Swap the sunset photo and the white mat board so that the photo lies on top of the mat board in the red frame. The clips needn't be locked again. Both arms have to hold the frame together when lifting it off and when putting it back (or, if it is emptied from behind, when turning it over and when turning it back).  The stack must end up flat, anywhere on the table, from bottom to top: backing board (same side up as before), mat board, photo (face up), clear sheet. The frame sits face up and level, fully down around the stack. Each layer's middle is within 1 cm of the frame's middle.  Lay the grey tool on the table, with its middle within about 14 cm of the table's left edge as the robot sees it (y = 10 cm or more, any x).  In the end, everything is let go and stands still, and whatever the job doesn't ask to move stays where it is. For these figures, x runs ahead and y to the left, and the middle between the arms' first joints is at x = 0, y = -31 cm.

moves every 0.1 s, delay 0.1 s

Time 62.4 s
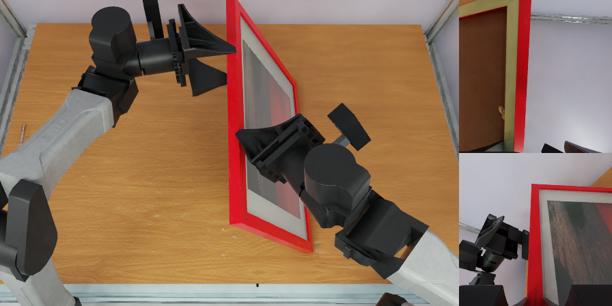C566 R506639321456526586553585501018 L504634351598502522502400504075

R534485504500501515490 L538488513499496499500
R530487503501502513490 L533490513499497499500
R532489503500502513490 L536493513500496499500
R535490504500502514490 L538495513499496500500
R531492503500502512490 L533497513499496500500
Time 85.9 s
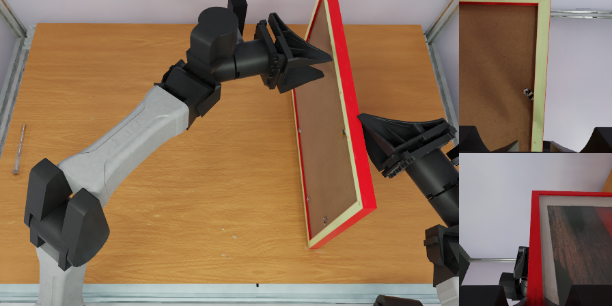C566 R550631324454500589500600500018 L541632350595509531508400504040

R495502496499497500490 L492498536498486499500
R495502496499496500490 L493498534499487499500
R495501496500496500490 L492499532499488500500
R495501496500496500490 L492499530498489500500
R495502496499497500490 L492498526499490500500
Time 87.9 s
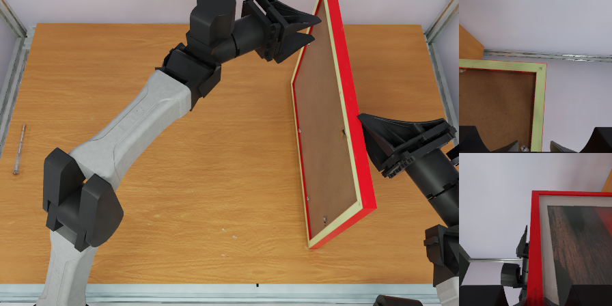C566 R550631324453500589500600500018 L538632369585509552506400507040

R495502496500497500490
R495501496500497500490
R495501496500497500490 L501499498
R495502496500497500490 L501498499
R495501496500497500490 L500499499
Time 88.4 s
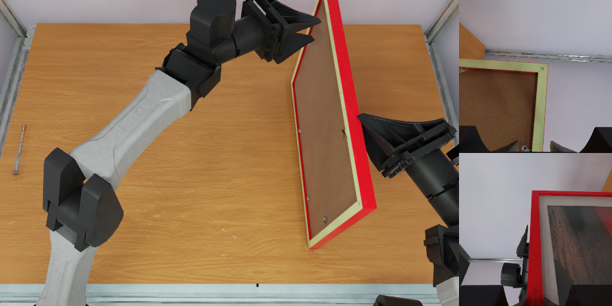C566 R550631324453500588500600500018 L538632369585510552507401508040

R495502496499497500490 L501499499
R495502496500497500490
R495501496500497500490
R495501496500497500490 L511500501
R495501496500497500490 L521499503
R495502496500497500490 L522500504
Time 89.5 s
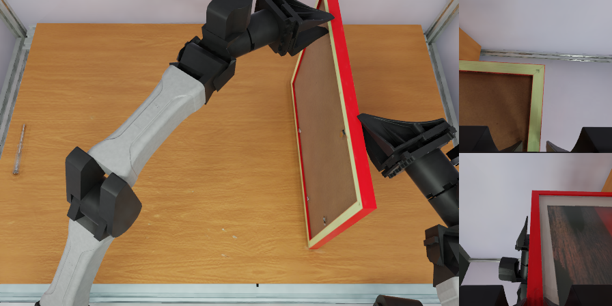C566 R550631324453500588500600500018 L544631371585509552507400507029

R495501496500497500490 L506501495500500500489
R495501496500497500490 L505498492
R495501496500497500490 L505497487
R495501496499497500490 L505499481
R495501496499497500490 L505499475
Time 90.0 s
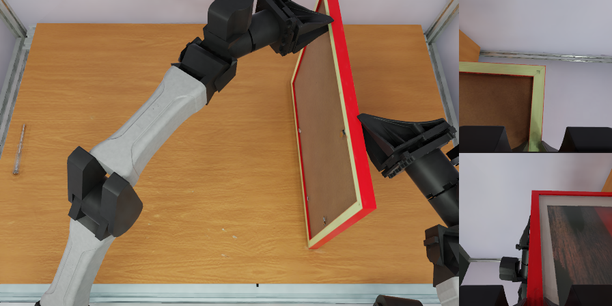C566 R550631324453500588500600501018 L545631372584508553506400506016

R495501496500497500490 L505499471
R495500496500497500490 L506498470499502501500
R495501496500497500490 L506499470499503501500
R495501496500497500490 L506498475499503501500
R495501496499497500490 L505498479499503502500
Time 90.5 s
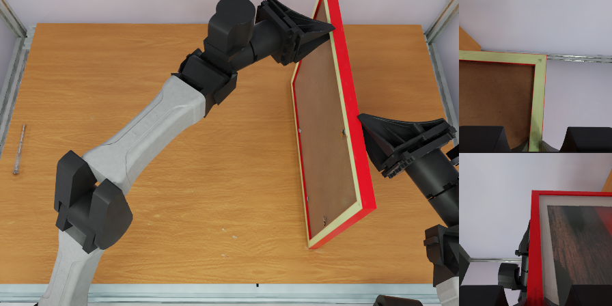C566 R550631324453500588500600501018 L545631367583508555505400507017

R495501496500497500490 L505498482500503501500
R495501496500497500490 L505498482500503501500
R495501496500497500490 L505498481499503501500
R495501496500497500490 L505498482499504501513
R495501496499497500490 L506498484500504501513
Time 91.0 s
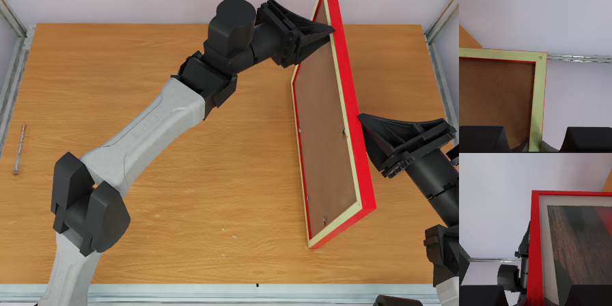C566 R550631324453500588500600501018 L545631366583509555506400507020

R495501496499497500490 L505499487500504501507
R495501496500497500490 L504503490500503501500
R495500496500497500490 L504502491500503501500
R495501496500497500490 L504501493500503501500
R495501496500497500490 L504500494
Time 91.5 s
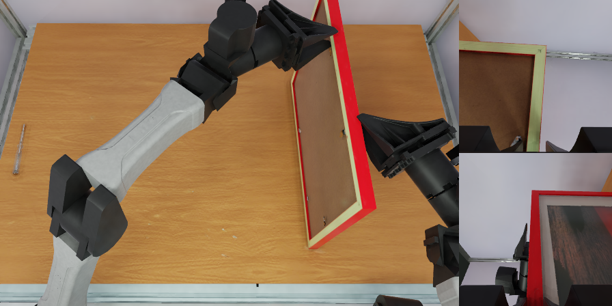C566 R550631324453500588500600501018 L545631364583509555506400508029

R495501496499497500490 L504500495
R495501496499497500490 L503499495501502500512
R495501496500497500490 L503499496500502500512
R495500496500497500490 L503500497500501500507
R495501496500497500490 L503501499
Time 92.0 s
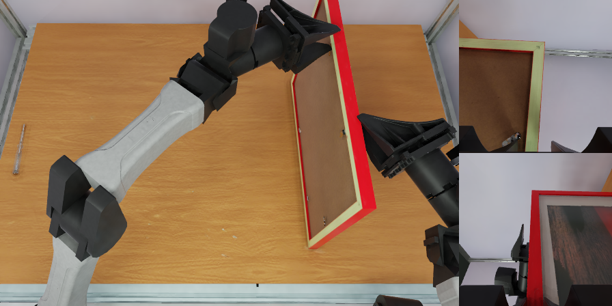C566 R550631324453500588500600501018 L545630363584509554507400507042

R495501496500497500490 L502501499
R495501496499497500490 L502501499
R495501496499497500490 L496501498500502500500
R495501496500497500490 L491501497500503499500
R495500496500497500490 L491502497
R495501496500497500490 L492497497501507498512
R495501496500497500490 L492492497501511497513
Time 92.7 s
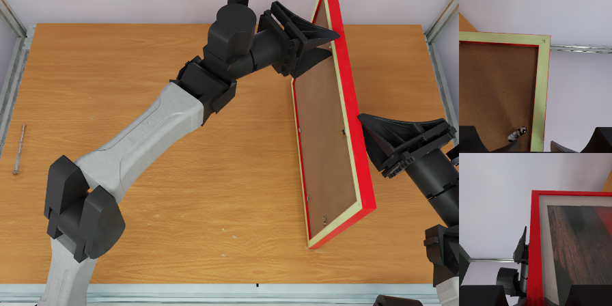C566 R550631324453500588500600501018 L545632361586510550507401507043

R495501496500497500490 L493490495502515496518
R495501496499497500490 L493488497502516495510
R495502496499497500490 L493488501502516494516
R495501496500497500490 L494492503501516495509
R495500496500497500490 L494495505500511496506
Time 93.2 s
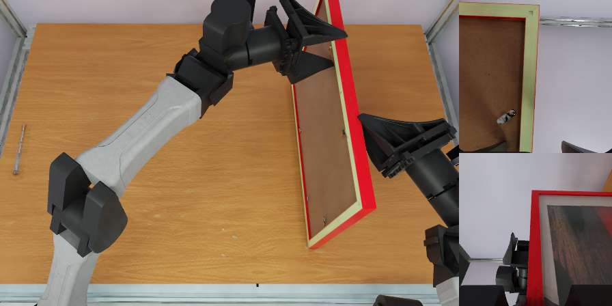C566 R550631324454500589500600501018 L546628355595505531504400504072

R495501496500497500490 L494499507499506497500
R495501496500497500490 L494499509
R495501496499497500490 L493499514
R495501496499497500490 L493499518500496498500
R495501496500497500490 L493499520500495498500
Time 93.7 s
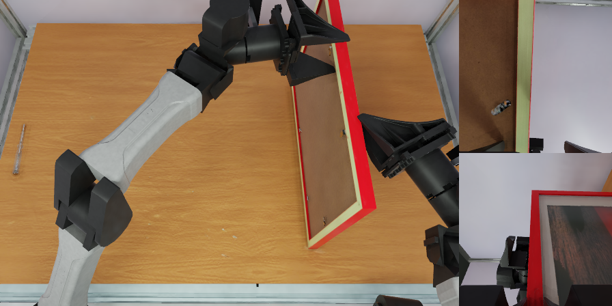C566 R550631324454500589500600501018 L546627351598503519503400504075

R495500496500497500490 L494499520500494498500
R495501496500497500490 L494499518500494499500
R495501496500497500490 L495500516500493499500
R495501496499496500490 L496499514501494499500
R495501496499496500490 L497500513500494500500
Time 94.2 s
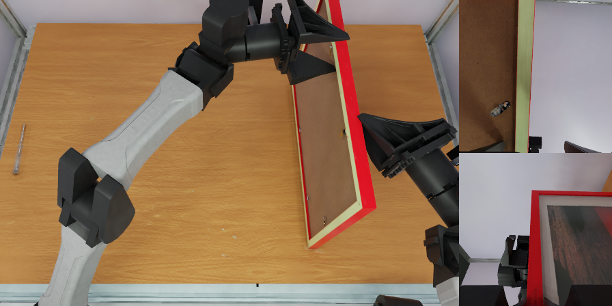C566 R550631324454500589500600501018 L546627352598502518501400504075

R494501496500496500490 L497502509500496501500
R494500496500496500490 L498503504
R494501496499496500490 L498503500
R494501496499496500490 L499503497
R494501496500496500490 L499502496
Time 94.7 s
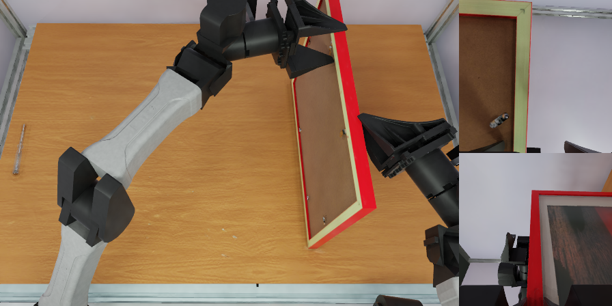C566 R550631324454500589500600501018 L545627356597501525500400504075

R494500496500496500490 L500502496
R495501496499496500490 L500501496
R494501496500496500490 L500501497
R494501496500496500490 L500501497
R494501496499496500490 L500500497
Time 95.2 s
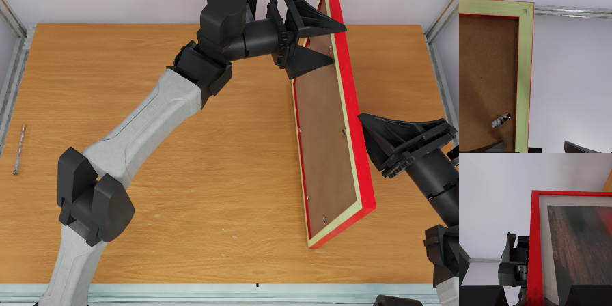C566 R550631324454500589500600501018 L545627356597502525501400504075

R494501496499496500490
R494501496500496500490
R495500496500496500490
R494501496499496500490
R494501496499496500490
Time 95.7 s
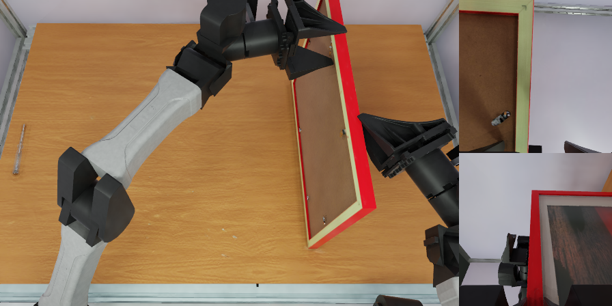C566 R550631324454500589500600501018 L545627355597502523501400503075

R491500499500497495490 L495500500
R488499501500498489490 L490500501499501500500
R475498501501498485490 L478502500
R465498500502499482490 L468503498
R459500500503499481490 L461502495
R459501501503500481490 L460495490
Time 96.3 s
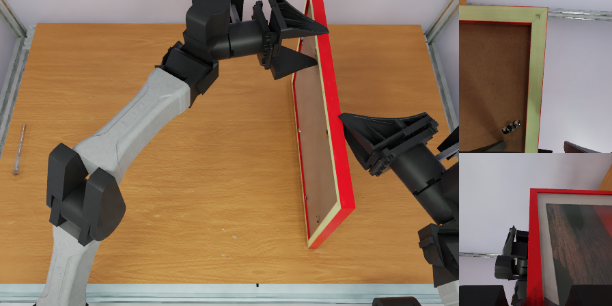C566 R541631324452507587513599499018 L538632358597504523502400506074

R465501501503501483490 L465488485503502498500
R467503501503502483490 L464487484503502498500
R466504501503503483490 L463488484503502498500
R469504501503503484490 L466489484503502498500
R470506502503503484490 L466491484504502498500
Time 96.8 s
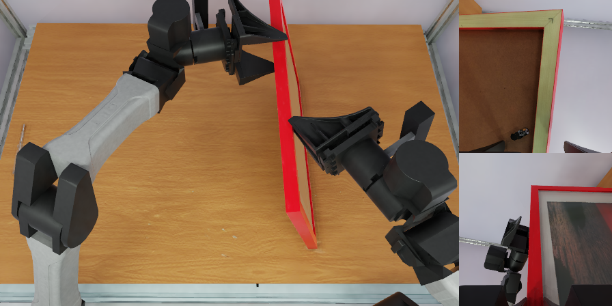C566 R523634324452517586534594501018 L522637359597505524503400508074

R470507502503504484490 L465492484504502498500
R473506502503504485490 L467492484504502498500
R473507503503505485490 L468494484504502498500
R473510504502505485490 L468495484505501497500
R476505506503506487490 L471492484505501497500
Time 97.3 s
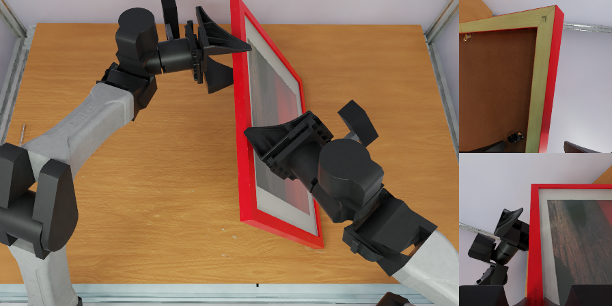C566 R506643322455529585556583502018 L508644359597505524503400509074

R475500506504506490490 L470490484505502497500
R473492507505506493490 L467486486507501497500
R473486507506506496490 L468482487508500497500
R470485505506505497490 L468486488508499497500
R468484505507504497490 L469489489508499497500
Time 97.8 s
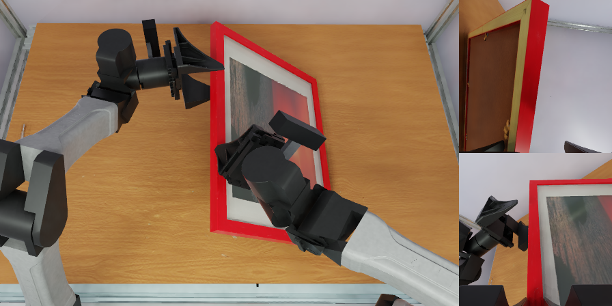C566 R495658322465542584577564500018 L496655357598505521503401511075

R468481505507504498490 L472488490507499497500
R473486505507503497490 L481496490506500497500
R479493506507503494490 L488503490506501497500
R486490506506503497490 L495499491504501498500
R490498506506502494490 L499510493
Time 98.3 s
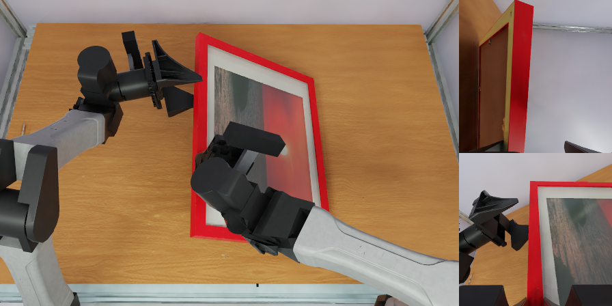C566 R486667322474545585587549501018 L487663356597503524501400505075

R492505506505502492490 L502516493502502498500
R493502507505502493490 L502513493
R494507507505502492490 L506518494498501503500
R495509508506502491490 L509520495498501507500
R496505509506502493490 L510514496502502507500
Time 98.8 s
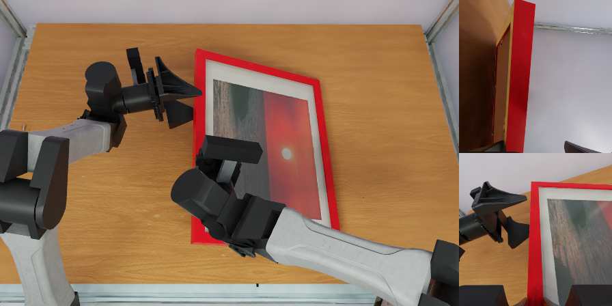C566 R485679321481550585594533502018 L487675355597506524504401510075

R499508510507503493490 L513517497506502508500
R502511511507504492490 L518519498506502509500
R503510512507504493490 L520518499506503509500
R504508512507505494490 L522516500506504508500
R503503513508505496490 L522511500507504507500
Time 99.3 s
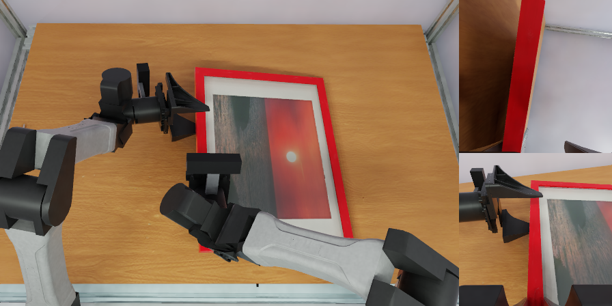C566 R487693319488553584599513506018 L489690354595522524518403516075

R502499513508505497490 L521507501507504505500
R500492513508505500490 L517499500506503503500
R498490513508505502490 L515496500505503502500
R496489513508504503490 L513495500504503501500
R495489513508505503490 L513495501503503501500
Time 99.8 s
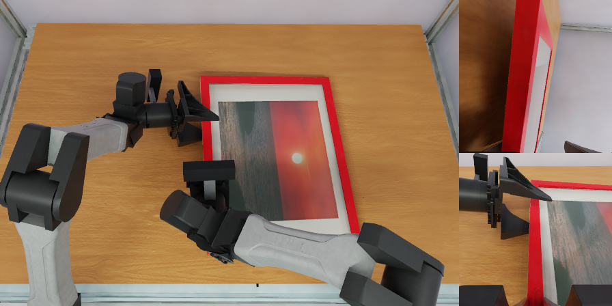C566 R489701320493553584600503506018 L492699354592531523528405514075

R495489512507505503490 L513494500503503501500
R495488512507505504490 L513492500503503500500
R494484513507505506490 L512488501504503499500
R492484513507505506490 L511488501503503499500
R491485512507505506490 L510489500503503499500
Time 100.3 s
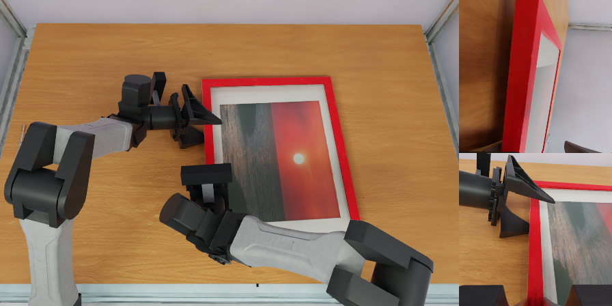C566 R490705320495553585600498507018 L493703354591535523532406515075

R490487512507505506490 L510491500503503499500
R490485512507505507490 L510489500502503499500
R491484512507505507490 L510488500502503498500
R490483512506504508490 L509488500502502498500
R490483512506504508490 L509488500502502498500
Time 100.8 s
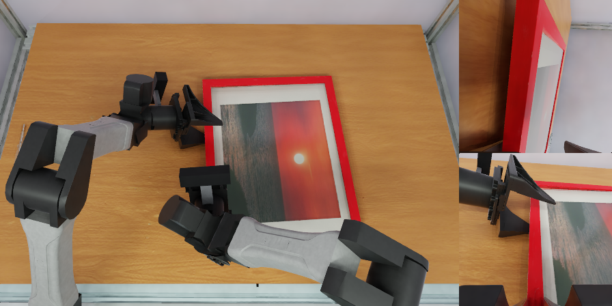C566 R490706320497552585600496506018 L494704354590536522534407514075

R490483511506504508490 L509488500502502498500
R490483511506504508490 L509488500502502498500
R490483510505504508490 L509488499502503497500
R491484508503503507490 L508488498501503497500
R491486507503502507490 L507490497501503497500
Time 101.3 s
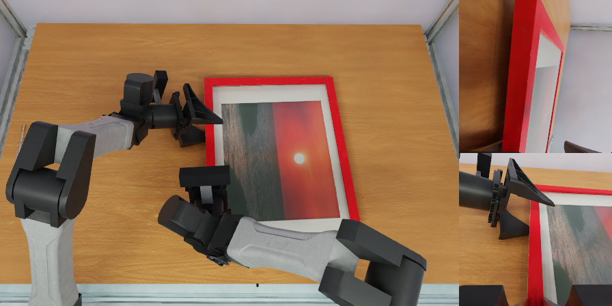C566 R490705321498549587600496505018 L494703355590536523534407513075

R490487506502501507490 L506491496500503498500
R490489504501501506490 L505493495499502498500
R490490503500500506490 L504494494498502498500
R491492501500499505490 L503496494498502498500
R492495499499499504490 L501498496
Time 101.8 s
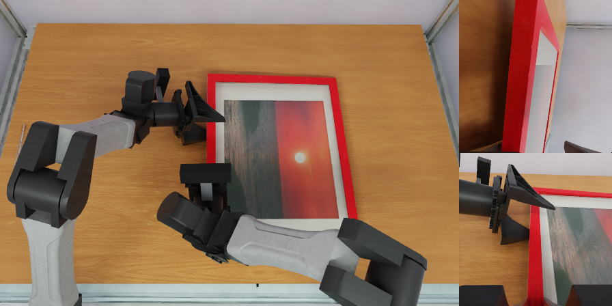C566 R490703323499547588600499502018 L495701355591534522532406512075

R493496498499498503490 L500499498
R493496498499499503490 L500499498
R494497498499499503490
R496498498
R497500498 L499501501
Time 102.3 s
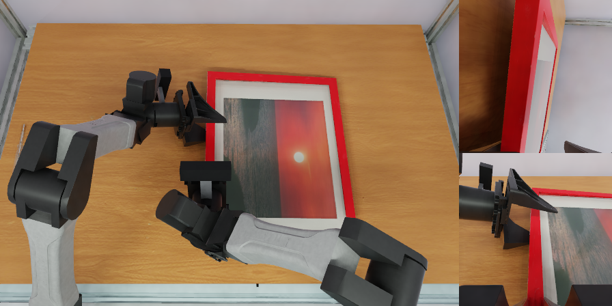C566 R489702324499547588600501501018 L496701354592533520531406513075

R498500498 L498501501
R498500498 L498501501
R498500498 L499502501
R498500498 L499502501
R498500498 L499501501
R498500498 L499501501
R498500498 L499501501
R499499498 L499501501
L499500502
L499499502
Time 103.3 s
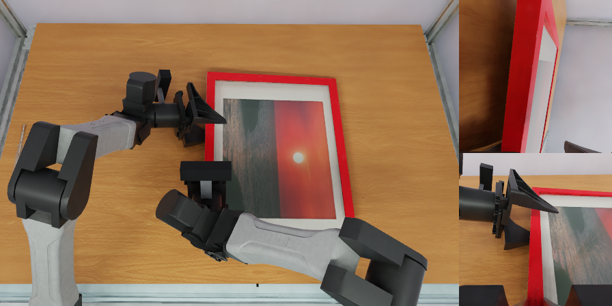C566 R489702324498547588600502501018 L496701354592534521531406513075

L499499502
hold
L493500502
L486500503
L478501503
L472501503
L462502503
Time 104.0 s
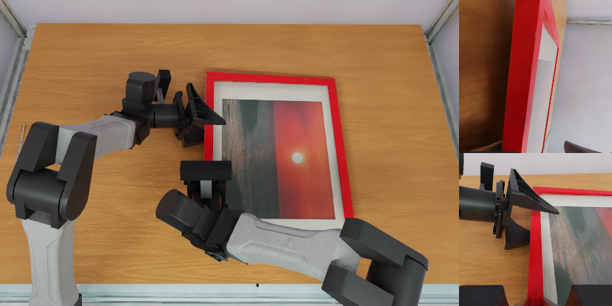C566 R488702323497548588600503502018 L495701353592534520532406512075

R504501502 L453503504
R505501503502501497490 L448502504
R506501503502501497490 L449501503
R506501503502501497490 L465486501503500500483
R506501503501501497490 L479469501503500501483
